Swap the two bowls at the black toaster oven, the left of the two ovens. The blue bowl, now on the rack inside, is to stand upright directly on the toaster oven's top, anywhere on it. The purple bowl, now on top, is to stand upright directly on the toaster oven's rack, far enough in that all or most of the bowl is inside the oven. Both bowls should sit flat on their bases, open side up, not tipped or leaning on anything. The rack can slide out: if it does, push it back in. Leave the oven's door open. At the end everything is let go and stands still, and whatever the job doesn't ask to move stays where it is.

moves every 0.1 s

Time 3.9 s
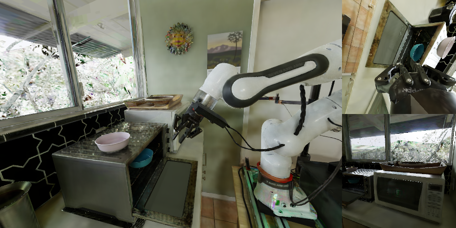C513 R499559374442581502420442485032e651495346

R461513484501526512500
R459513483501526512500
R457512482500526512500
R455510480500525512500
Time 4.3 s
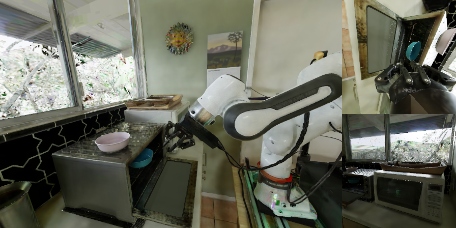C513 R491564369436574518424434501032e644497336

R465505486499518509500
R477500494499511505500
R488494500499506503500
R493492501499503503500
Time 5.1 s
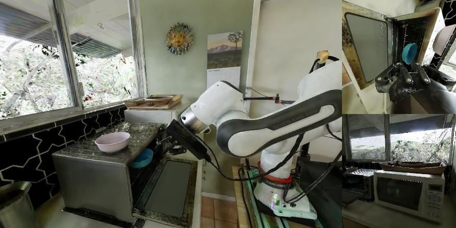C513 R482565365434570527430429513032e636501327

hold
hold
hold
hold
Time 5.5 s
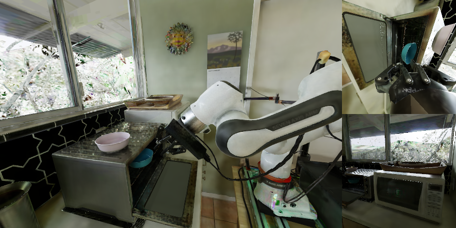C513 R482565366434570528431429513032e635501326

hold
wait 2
R492508505499500499500
R484514509498499498500
R483514508498499498500
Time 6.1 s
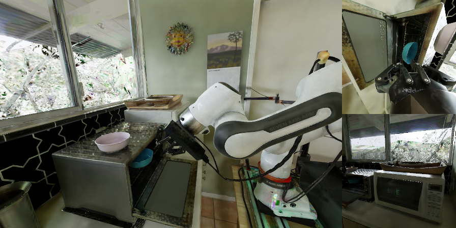C513 R481566367435570529430429513032e634502326

R478515507497498498500
R477514505496496499500
R477514504496496499500
R480512502497495499500
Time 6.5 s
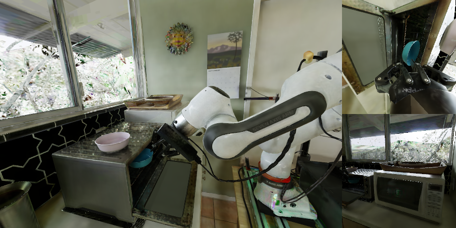C513 R476571370437572528429431516032e626498327

R484512500497496500500
R488511498498496500500
R492511496499496501500
R494511496499496501500
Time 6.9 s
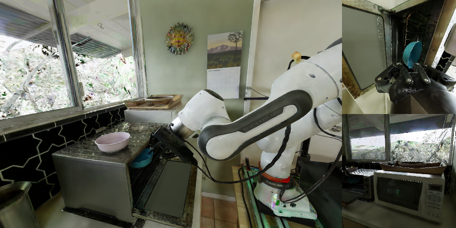C513 R474574371437573527429432517032e621495330

R495510496500496501500
R496511498500496501500
R496509499500497501500
R497507499500497501500
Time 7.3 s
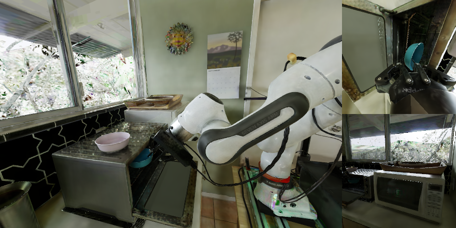C513 R473576370437573526428432516032e619494330

R498504500500497501500
R498502499500497501500
R498502499500497501500
R498502499500497501500
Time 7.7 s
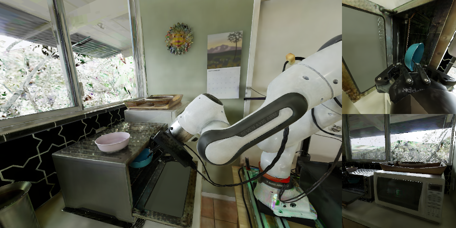C513 R473577370436573526429432516032e618494331

R499502499
R500502500
hold
hold
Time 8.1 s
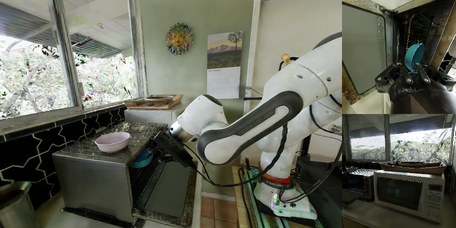C513 R473577370436572525429432515032e617492333

hold
hold
R501499499
R501499499
hold
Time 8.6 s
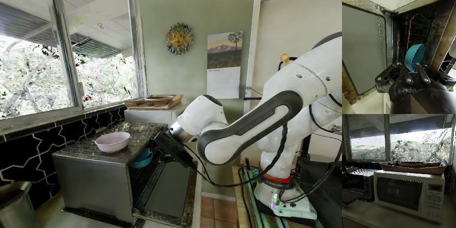C513 R473577370436573524428432514032e617492333

hold
R501499501
R501498501
R501498501
R501498501
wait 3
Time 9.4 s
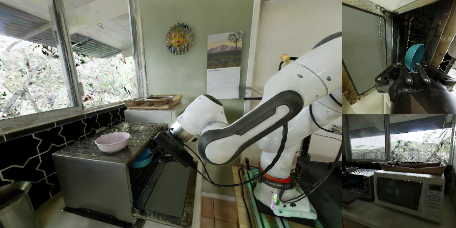C513 R473577370435572524429431514032e617492333

hold
hold
hold
hold
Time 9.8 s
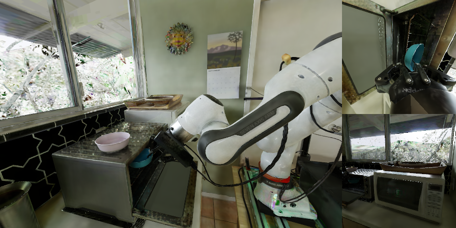C513 R473577370435572525429431514032e618492333

hold
hold
R500501500499500499478
R501502500499500499478
R501502499499500498471
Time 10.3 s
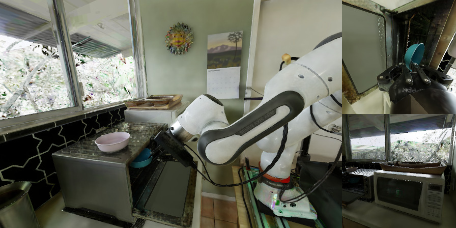C513 R473577370435572525429431514019e618492333

R501502499499500498481
R510496496498501491491
R518490494496501483500
R535486489496502480500
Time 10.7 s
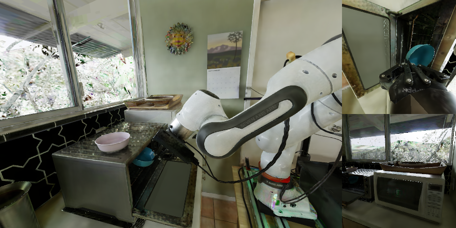C513 R477577369444580521421441518004e621494332

R548484486497502480500
R561486483499503484496
R570489482501503486496
R566476491502503489496
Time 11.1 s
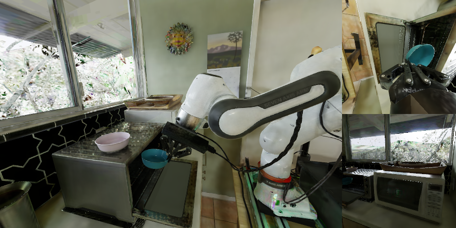C513 R491574363459590517413456522004e633497330

R559463502503504490496
R537445517503503493496
R517434527502503495496
R501428531502502496496
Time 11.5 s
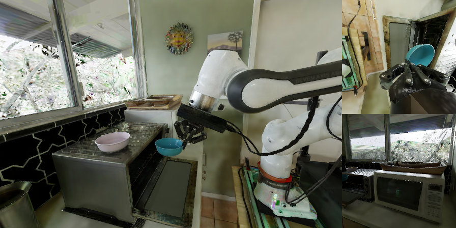C513 R507558363467593518410463524004e646504329

R493426532501501496496
R490448525502499496496
R490471518501499496496
R490491512502498496496
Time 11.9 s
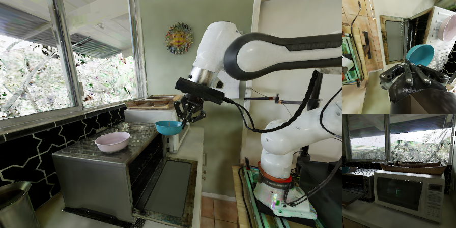C513 R506542368467593518410464526004e644502330

R492500509502498496496
R493501509502498496496
R493501509502499496496
R492500507502499497496
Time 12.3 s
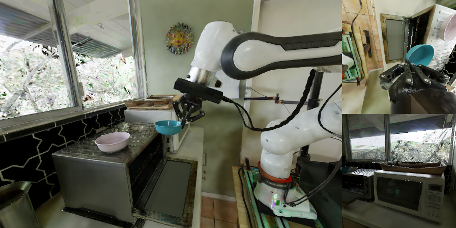C513 R506542370469593519409465525004e642501330

R493501505
R496501502
hold
hold
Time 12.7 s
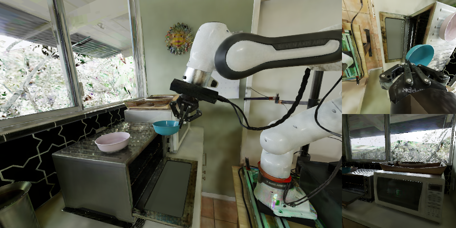C513 R504542371471594519409467524004e639499331

R502499499
R502500499
R502500499
R502500500
R502500500
R502500500
R502500500
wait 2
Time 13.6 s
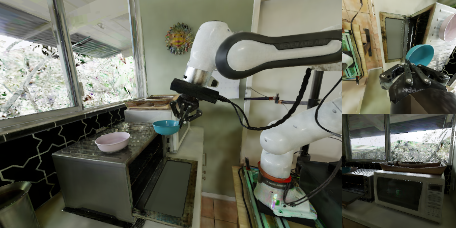C513 R504542370471594520409467523004e640499330

hold
hold
R501502501
hold
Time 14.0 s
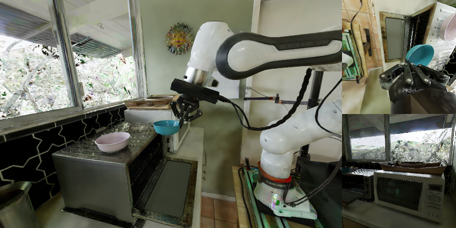C513 R504542370471594520409467523003e640500330

hold
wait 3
R485499516502501500496
R470500533505502499496
R452500543506503499496
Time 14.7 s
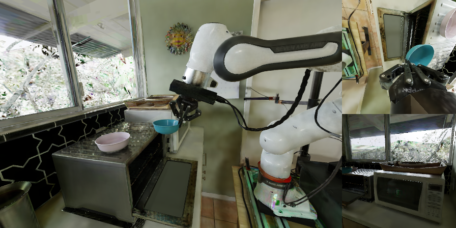C513 R504542373471593522409466524003e639500330

R436501545505502498496
R424501536502500498496
R417499528
R424502518497498499496
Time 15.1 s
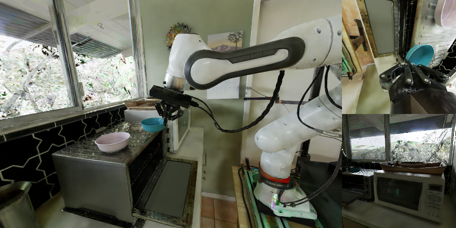C513 R486544387474592530409466524004e620493333

R433504511496499500496
R450509505496499501496
R463512502497499501496
R476508500
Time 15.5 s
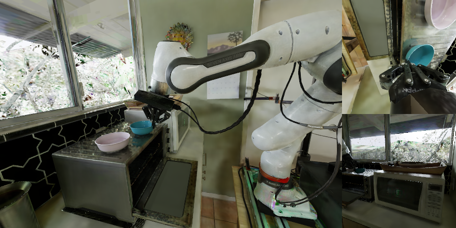C513 R474548389475593527408468524004e608488340

R483502499
R487498499
R488498499
R489498500
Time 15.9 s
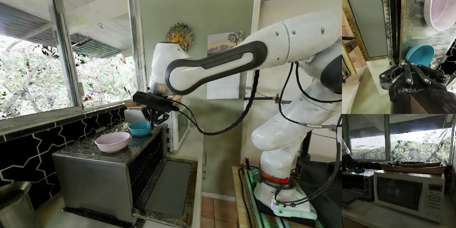C513 R473549389474593527408468524004e607487341

R489498500
R490498501
R493498501
R496498501
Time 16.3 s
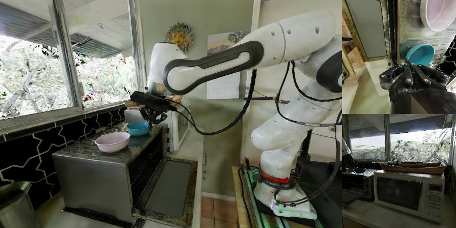C513 R471549389474593526409467524004e605487343

R498498500
hold
hold
hold
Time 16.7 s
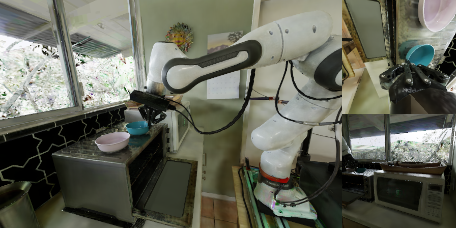C513 R470548389473593526409467524004e605486344

R502500500
R502500500
R502500501
R502500501
R502500501
R502500501
R502500501
R502500501
R502500501
R502501501
R502501501
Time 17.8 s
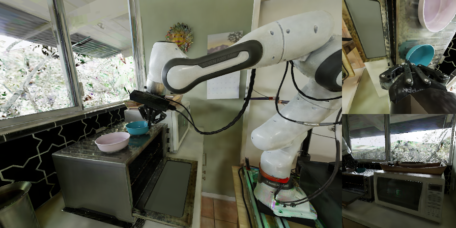C513 R470548389473593526409467524004e605486343

R502501501
hold
R501501500500500500518
R501500500500500500518
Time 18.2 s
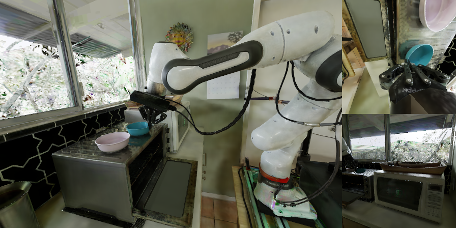C513 R470549389473593527409467524009e605487343

R500500500500500500517
R500500500499500500507
hold
hold
